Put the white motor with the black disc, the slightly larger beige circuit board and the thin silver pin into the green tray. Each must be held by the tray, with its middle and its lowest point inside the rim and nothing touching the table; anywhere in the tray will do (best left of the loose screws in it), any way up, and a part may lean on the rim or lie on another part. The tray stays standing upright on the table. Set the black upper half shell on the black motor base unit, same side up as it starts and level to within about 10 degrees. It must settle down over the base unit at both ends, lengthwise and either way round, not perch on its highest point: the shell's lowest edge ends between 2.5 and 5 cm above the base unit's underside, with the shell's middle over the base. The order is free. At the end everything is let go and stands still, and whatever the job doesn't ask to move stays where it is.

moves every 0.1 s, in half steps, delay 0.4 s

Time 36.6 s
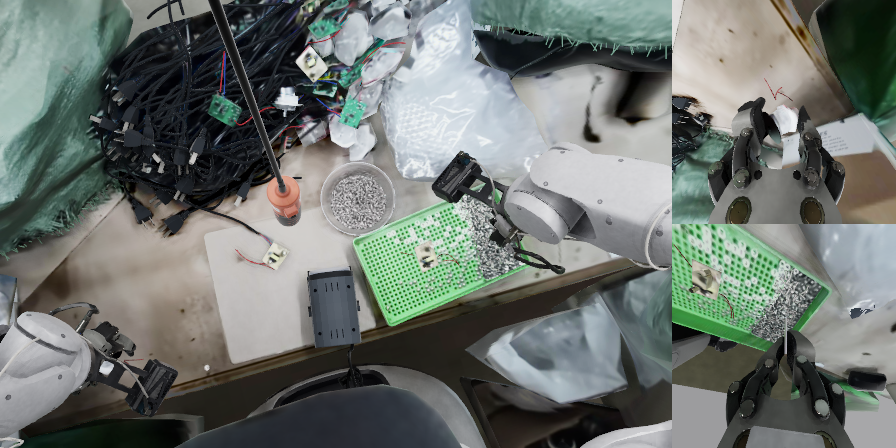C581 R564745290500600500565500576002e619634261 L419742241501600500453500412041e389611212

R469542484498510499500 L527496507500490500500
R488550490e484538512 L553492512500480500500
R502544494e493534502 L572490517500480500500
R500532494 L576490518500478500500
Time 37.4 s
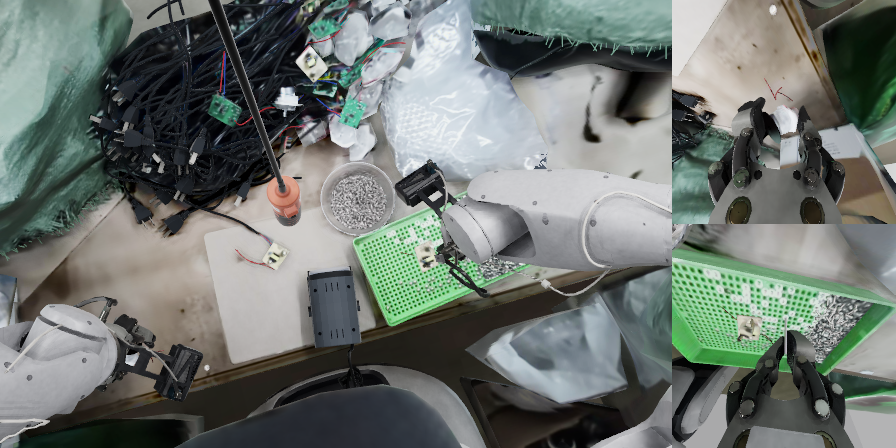C581 R549755285500600500582500558002e609642270 L429740244500600500466500406041e391613217

L576490518501478498500
L574492519501476498500
L572492518500476500500
L574492519500478500500
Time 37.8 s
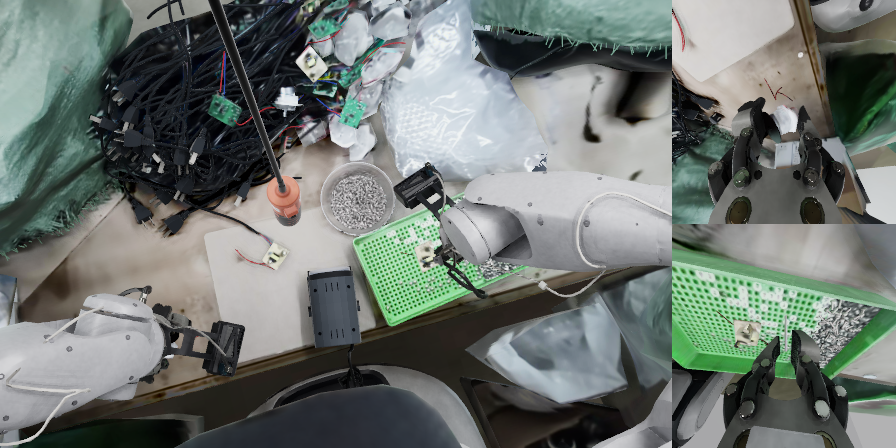C581 R549757284500600500582500558015e608643270 L443738247500600500484500401041e396616224

L576494520500478500500e532534533
L574494519500478500500e530538531
R500482500 L576496518501484498500
R500462500 L576498518501490498500
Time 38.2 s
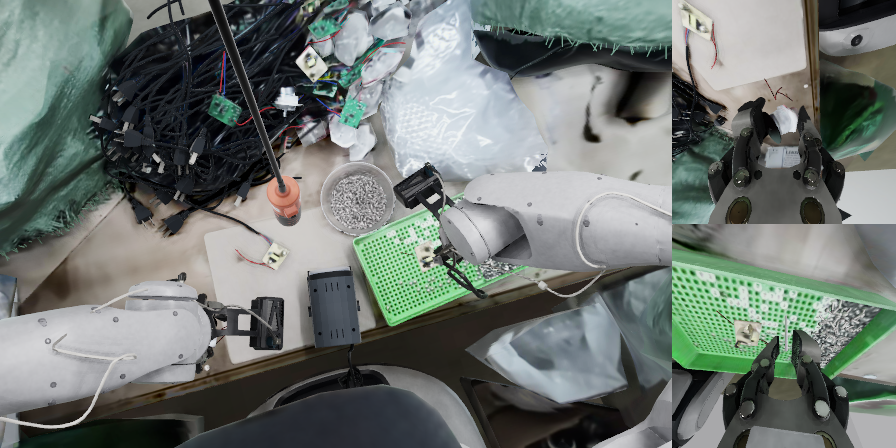C581 R549757284500600500582500558016e608643270 L457736250500600500502500400041e403619232

R499452502 L576498518501492498500
R501470503 L549498511
R509462505502500501506 L548500513500496500500
R518444508501500503506 L558502516499492502500
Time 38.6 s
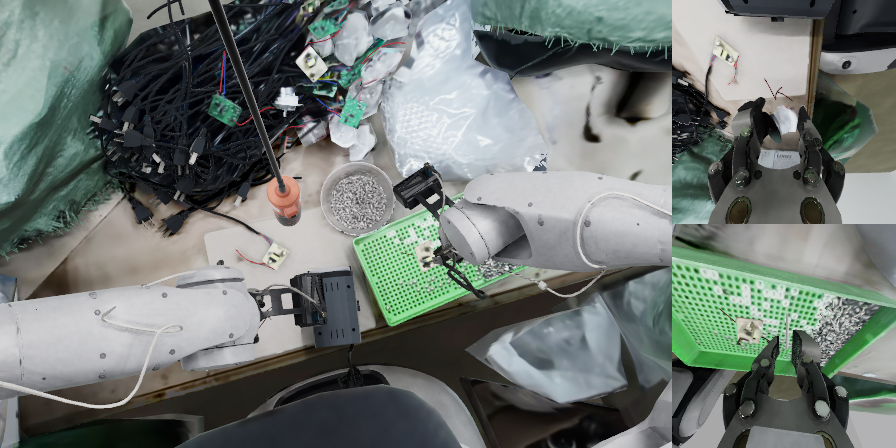C581 R549755284500600499581500558016e608643270 L471735254500600500516500401041e410624238

R519430512503500503500 L578500518501492498500e549538524
R513456511 L549500511e527530513
R523462514506502506523e542500454 L549502511501496498500
R541458517510502507523e560506431 L559504521499492502500
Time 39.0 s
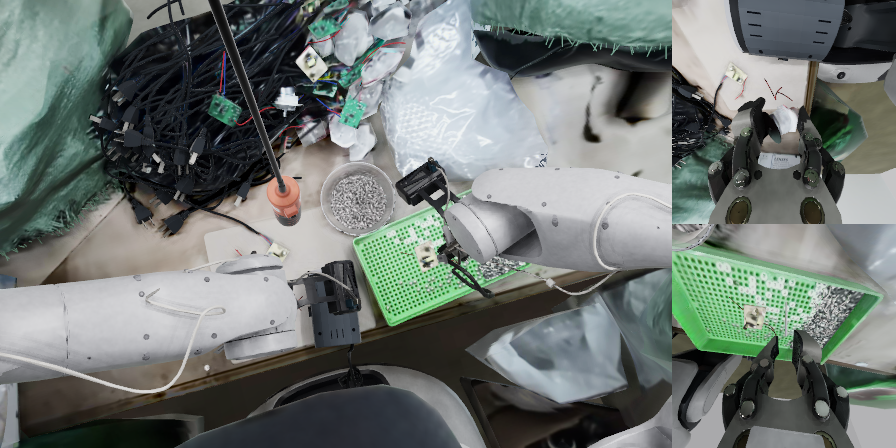C581 R549747284500600500581500558020e612639267 L482735257500600500521500402041e418627243

R548448521512504510514 L577502522500492500500
R529466513506502506500 L548502513
R531468514506502506522 L546502513e534526506
R541460515508500507522 L556506522e548532507
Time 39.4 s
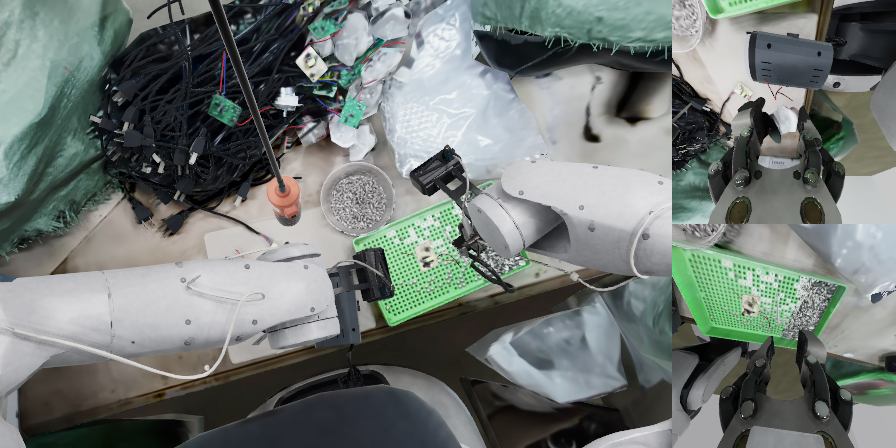C581 R554737287498600503581500559037e619636260 L493735260500600500525500403041e426632246

R552450523512504508514 L576506526
R531468516508504507500 L548504515
R531468516508504507522 L545506516
R543460518508500507522 L555510524
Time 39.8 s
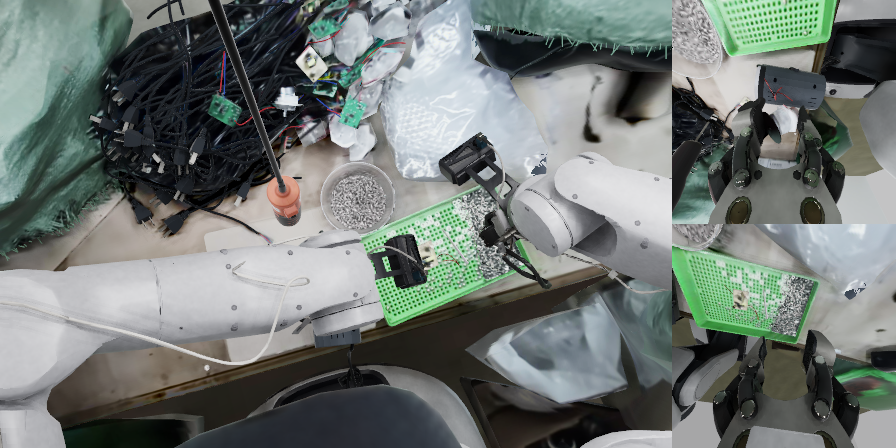C581 R561729290493599509580500559058e628637248 L504735264500600501528501404041e435636249

R551450524512502510514 L571510527
R533468517508504507500 L546506514
R534468517508504507521 L531526510e530536493
R542458520508500507521 L528548511e535550488
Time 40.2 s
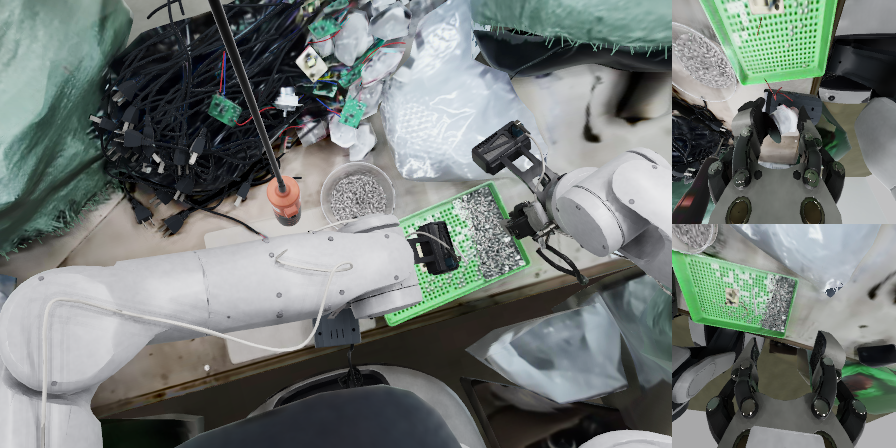C581 R569722293489598515581500559080e633641235 L514736269500600501528501404041e445640250

R551452524510504507513e506508449 L536556507
R548456521510504507514e503502457 L522554503
R547462517508502507512 L506554500
R529478509505502504508 L499546497
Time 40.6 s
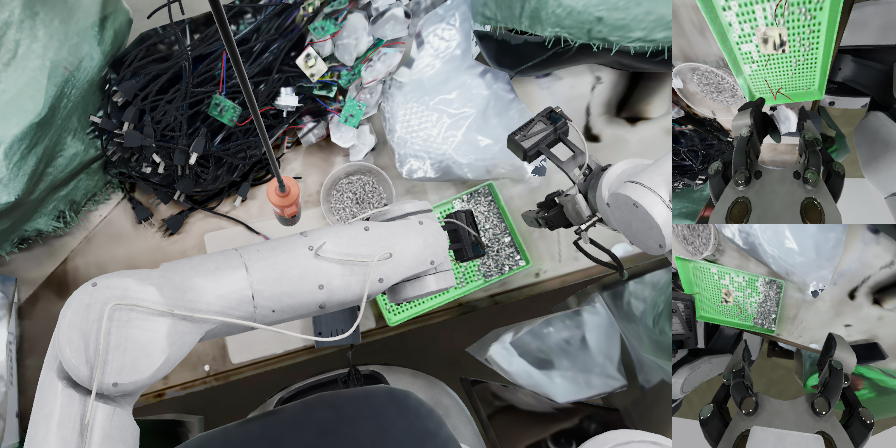C581 R576714297485597520580500559101e635646224 L523740273500600501528501404041e454645249

R511492504 L501538496e507542485
L503522497500500500526e502532488
L504510493496498499526
L502500501498498499518
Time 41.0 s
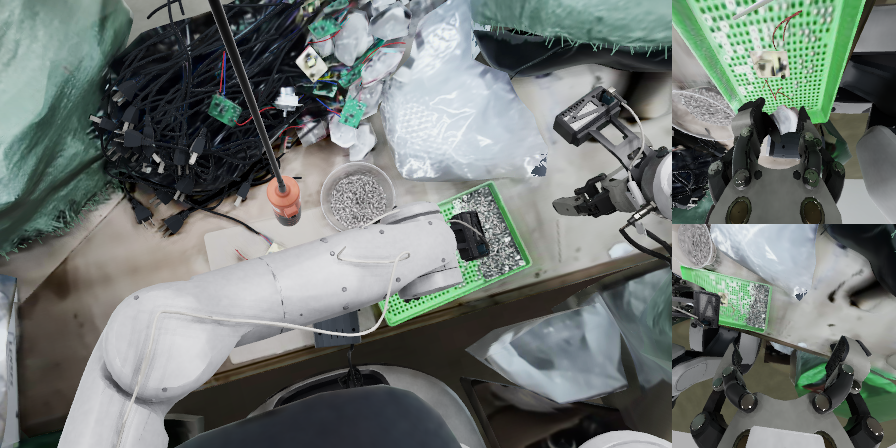C581 R584706301480594527581500559120e636647217 L526751274500600501528501404041e460653246

hold
L503500497
L503500497
hold
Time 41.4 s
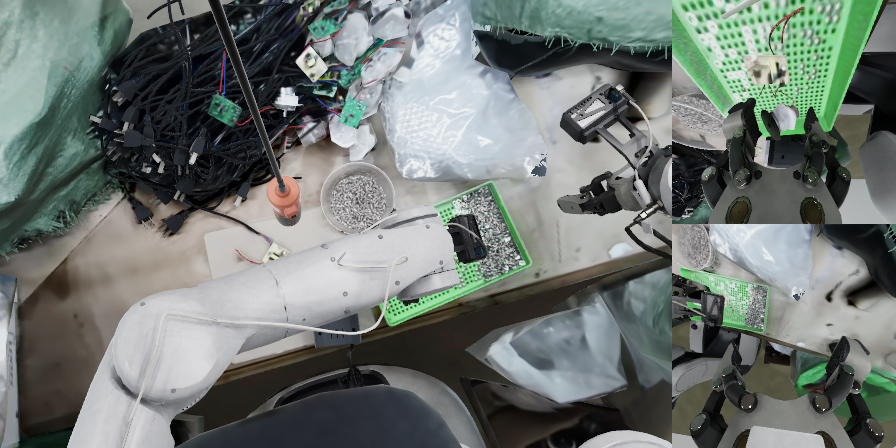C581 R585706301480594527581500558120e636648216 L526754274500600500528500404064e461657245

L503476499
L500452500
L497432501
Re502486501 L491426501
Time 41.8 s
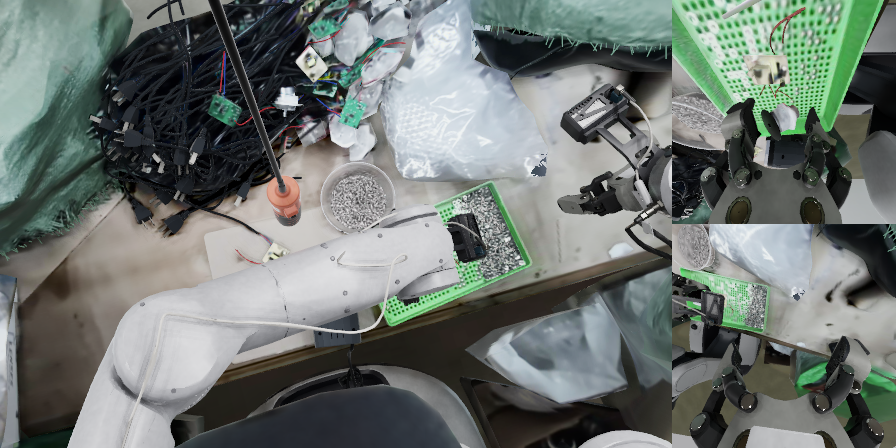C581 R585706301480594527581500558120e636648215 L526754274500600500528500404066e461657245

Re502484501 L493436502
L485440495503502499524
L477436486502500501524
L475440488502500501515
